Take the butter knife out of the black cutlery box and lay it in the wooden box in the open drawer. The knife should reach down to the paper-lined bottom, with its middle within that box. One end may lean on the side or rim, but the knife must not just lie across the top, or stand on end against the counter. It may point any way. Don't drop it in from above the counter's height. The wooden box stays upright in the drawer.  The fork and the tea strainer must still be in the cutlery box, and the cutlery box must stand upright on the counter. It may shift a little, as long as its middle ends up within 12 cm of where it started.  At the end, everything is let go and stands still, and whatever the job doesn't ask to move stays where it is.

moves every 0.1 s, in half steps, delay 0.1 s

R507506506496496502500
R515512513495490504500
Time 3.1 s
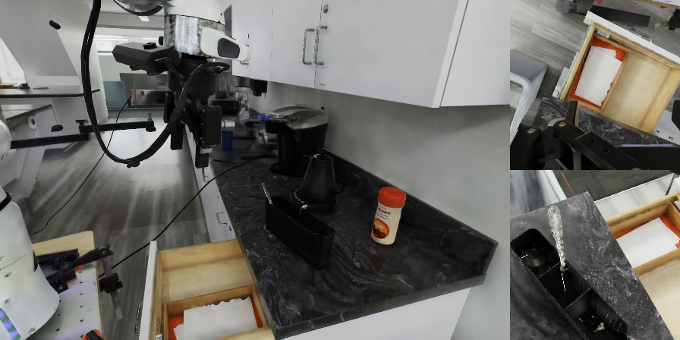C522 R472543362487599501435491575088e368455328

R537530531486476509500
R560544547477464513500
R586558563467450514500
R605570572460442514500
R616576576455438513500
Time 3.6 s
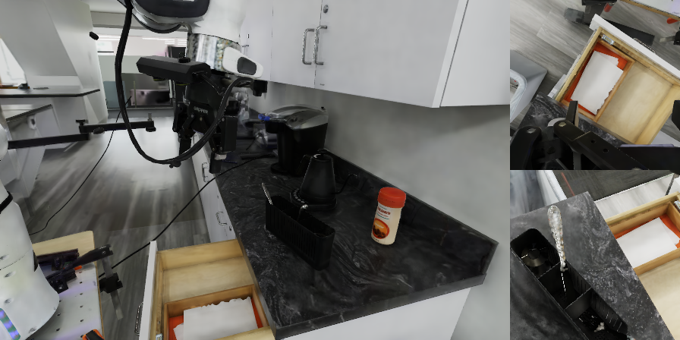C522 R476549368482598489423493564088e380453334

R621576578454438511500
R625572576453436504500
R626566575456436501500
R626558575460436495500
R626554575463436491500
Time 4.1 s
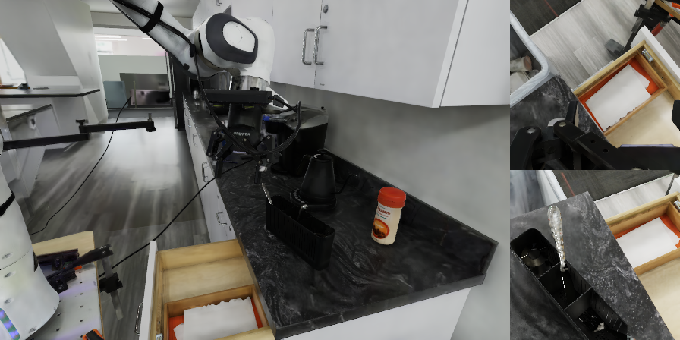C522 R494564382489590457405503530088e406454355

R630548578464436486500
R633544579465436481500
R630540578467440478500
R627536577471442476500
R611528567476452478500
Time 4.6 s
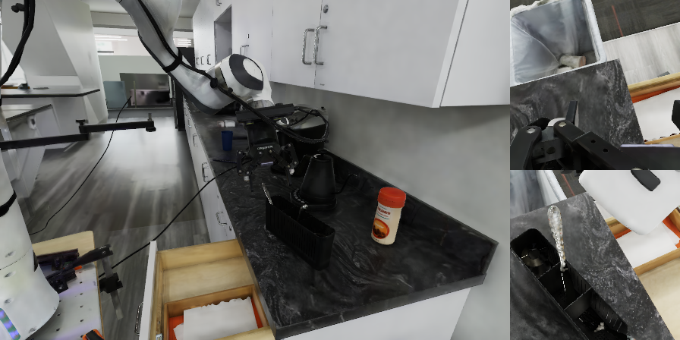C522 R515573395519577439402516488088e419462371

R597522556481460478500
R573512541487474482500
R556504529493482486500
R538498520498490490500
R527492514498494492500
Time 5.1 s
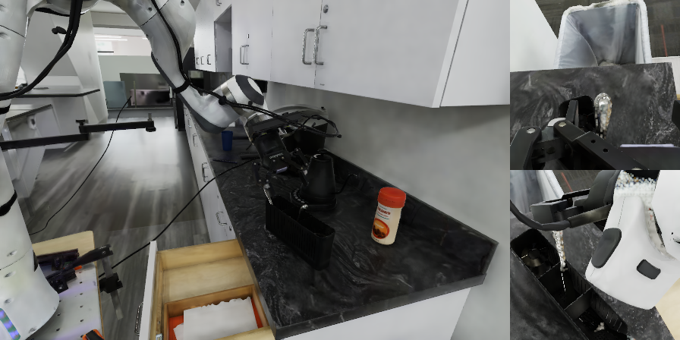C522 R527578402539568438409521465088e425468378

R520492508501498493500
R517492507501498493500
R516494506501498493500
R516494506499498494500
R512496506
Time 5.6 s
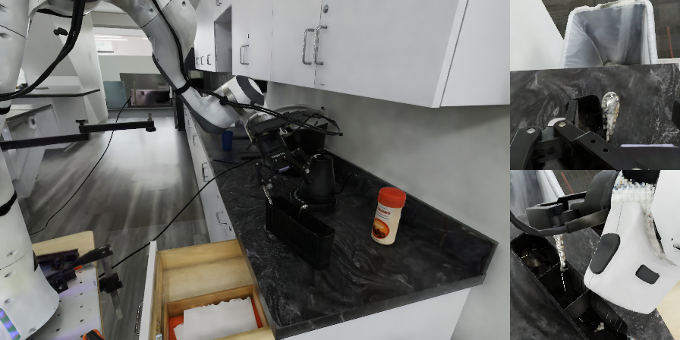C522 R529578403542567438410523464088e425468379

R509498505
R504500505
hold
hold
hold
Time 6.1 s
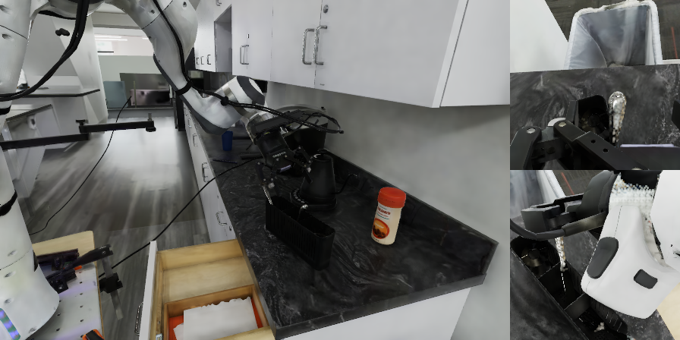C522 R530578404543566438410525463088e425468379

hold
hold
R502512499501500502487
R504526500501500502487
R511554504501500502476
R517578507500502500485
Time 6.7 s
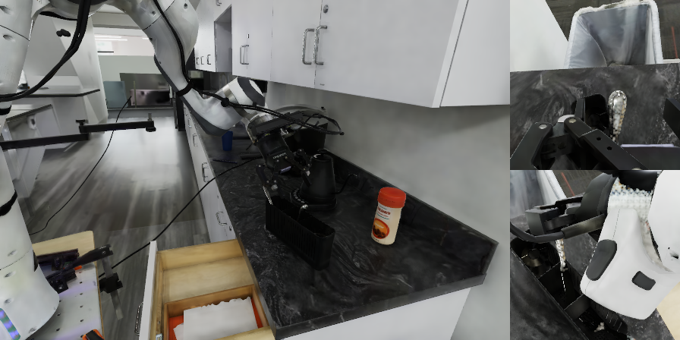C522 R531579404543566439410524463075e426469380

R521586508500502500477
R524588509500502500485
R521574508500500500487
R521560508502500499494
R516542506502500499492
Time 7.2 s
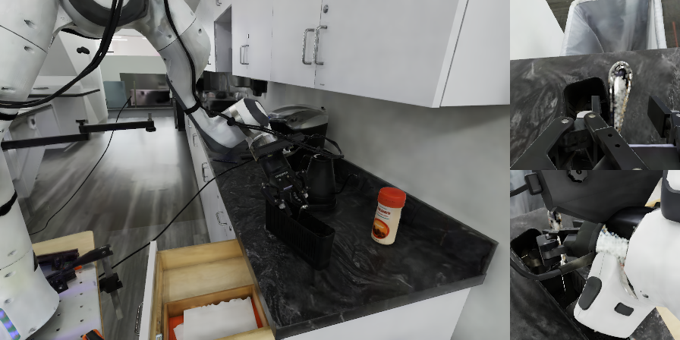C522 R533594405543566438410524463047e432476385

R512528503
R510516502502502499490
R507510501503502501494
R504504500501500502460
R504500498501500502465
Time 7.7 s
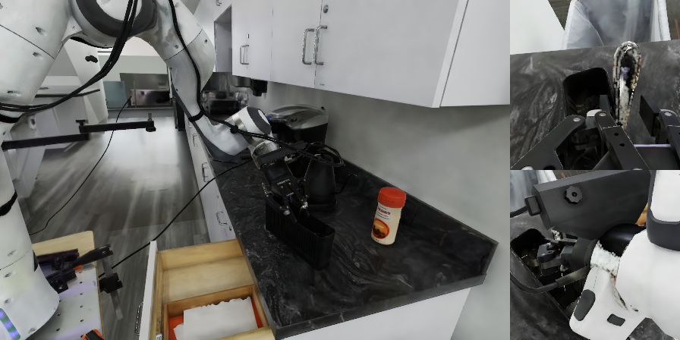C522 R535598406543566438410525464033e434480387

R501498497501500502468
R501494497501500502477
R500492496501500502486
R500490496501500502487
R498484492501500502487
R498478487503500501490
R498458477505500502490
R495440467508500503490
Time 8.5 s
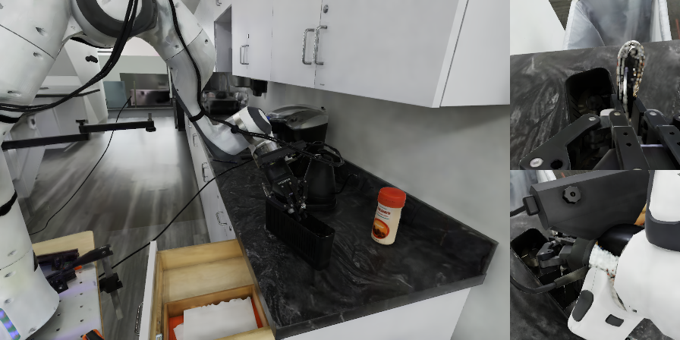C522 R535597406543566438410525464013e433478386

R495410458511500504490
R492390451513498505490
R488374446519498507490
R484368443521498508490
R477384442524498509490
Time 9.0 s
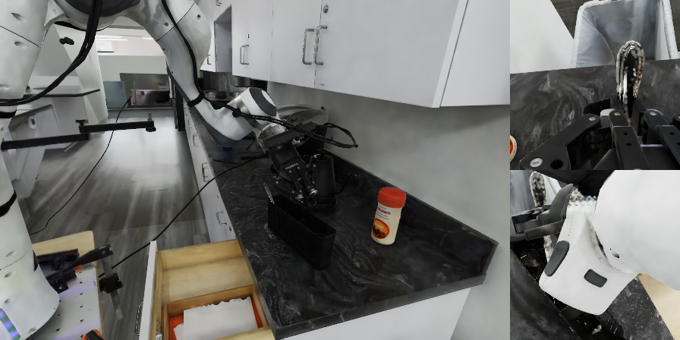C522 R540582400544568442411529466013e430472380

R472402445524498509490
R465434455520498510490
R463458464516496510490
R463480478511496508490
R467492487506496508490
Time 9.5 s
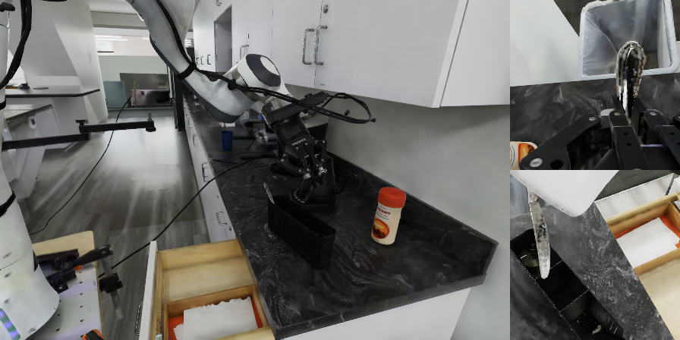C522 R541566393544574449411532469013e423463369

R470498492506498508490
R473500495504498509490
R475498494503498507490
R476496496503498507490
R480496494504498505490
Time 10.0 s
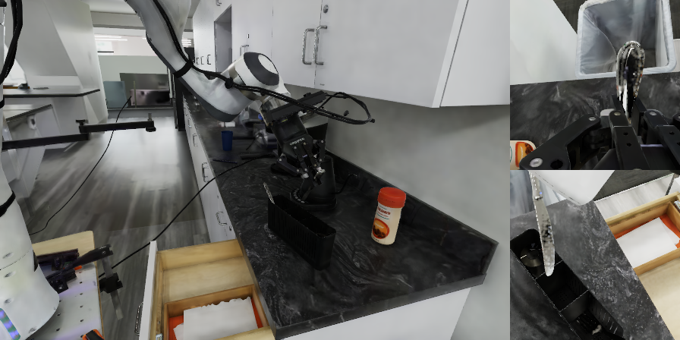C522 R539566392543575450410531469013e421461368

R485494496
R489496496
R495498498
hold
R502504504
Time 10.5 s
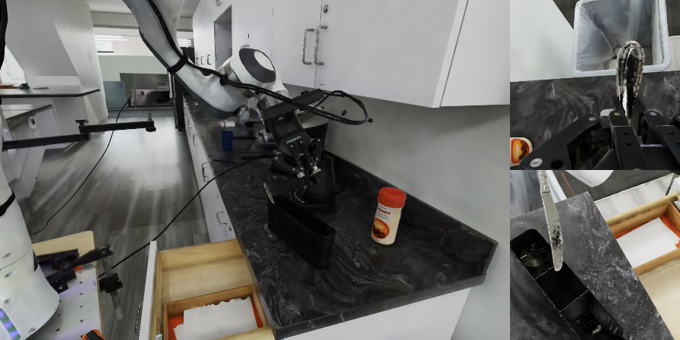C522 R536565391542577452410530469013e419460366

R504504505
R504502503
R505502502
R505502502
R505502502
R505502502
R505502502
R492506497501506502490
R479510492502510504490
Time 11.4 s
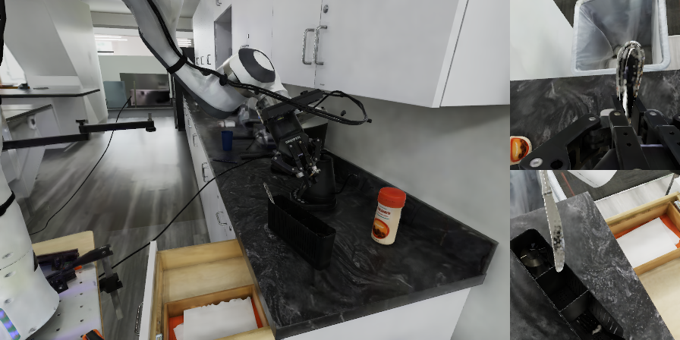C522 R536566391542577452410530469013e419460365

R443522478507524506490
R407532462509536509490
R369548447514550511490
R340554439517558512490
R327564434519564511490
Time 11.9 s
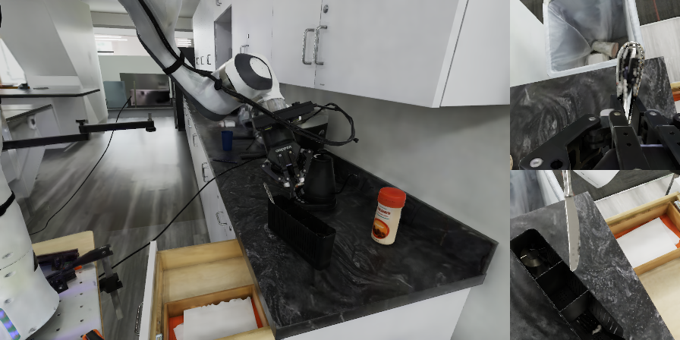C522 R525573388529582451404526487013e418459365

R322570432519566511490
R324578433520566510490
R328584436520566508490
R335592441522564505490
R341598445525562501490
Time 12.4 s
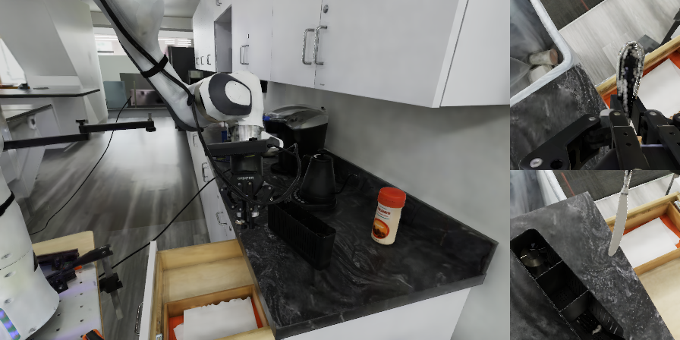C522 R496589377502589455406516529013e414456360

R348608446526560499490
R355614447526558499490
R375626455526556499490
R392638463525554497490
R429654476524546495490
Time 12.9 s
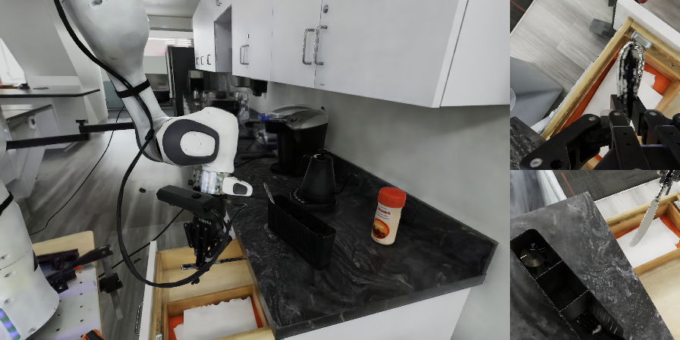C522 R471612369487596473422507562013e415457358

R457670485523538493490
R487672495520524491490
R504670503516512488490
R511652508514506487490
R516636515514504487490
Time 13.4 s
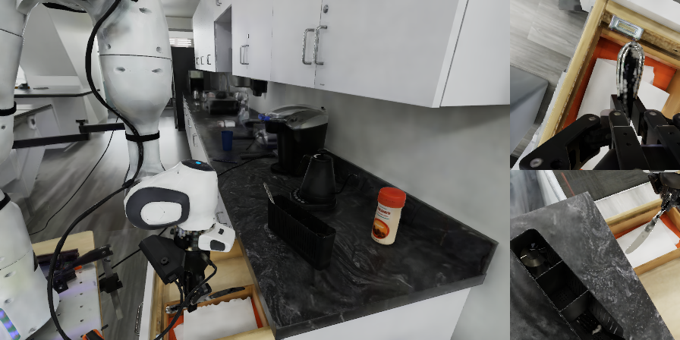C522 R465639368491599491437501577013e436469364

R516614515512504488490
R513598514510504489490
R510582511508504489490
R505570511507504492490
R502556508506504493490
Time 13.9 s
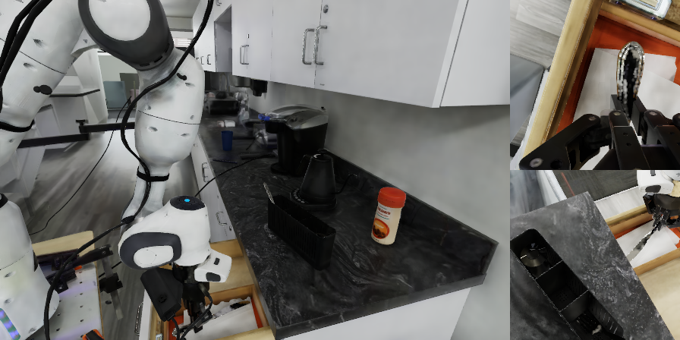C522 R467657370499600499439500580013e453488367

R501548506506504493490
R500538504505504496490
R499530503
R499522503
R501516502
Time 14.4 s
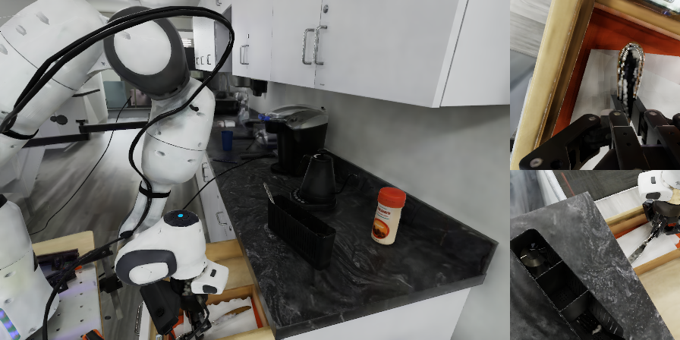C522 R467664371503600502441500581013e458497367

R498510501500500500521
R497506499498500501521
R496502500498500501520
R496498500498500501513
R496486500
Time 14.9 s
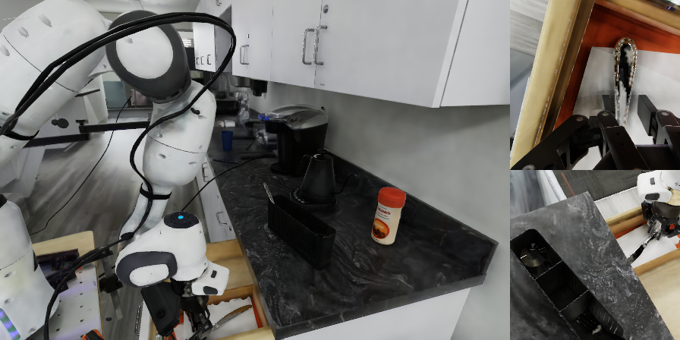C522 R468664371503600503441500581032e459498367

R496476500
R496440500
R493406499
R488370497
R482344495
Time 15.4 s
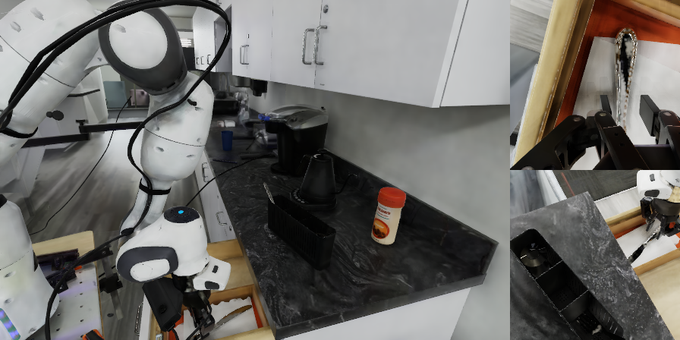C522 R470659372505600503441500581034e456493366

R477344493498500505540
R474354492498500505540
R469388490498500505540
R469418490498500505540
R470448492498500505533
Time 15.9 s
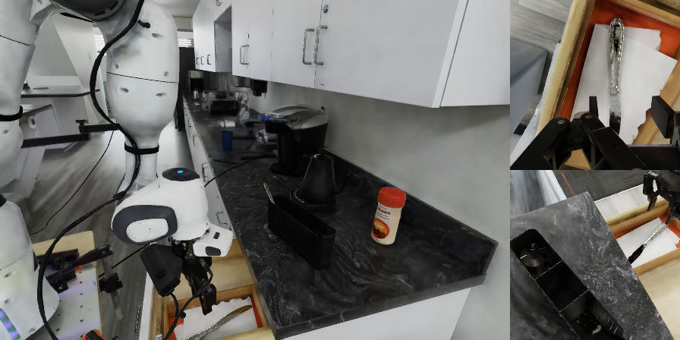C522 R471638372505600503441501581059e441472361

R472470493498500505524
R476484496498498505516
R479490497498498505507
R479490497
R481490498
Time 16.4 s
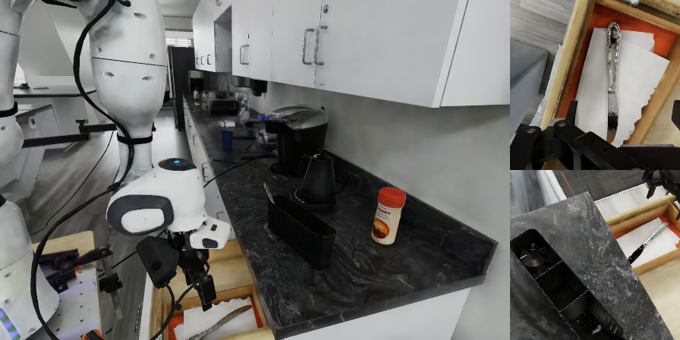C522 R469634372504600503441501581088e435467359

R484490499
R490490498
R496494500
hold
hold
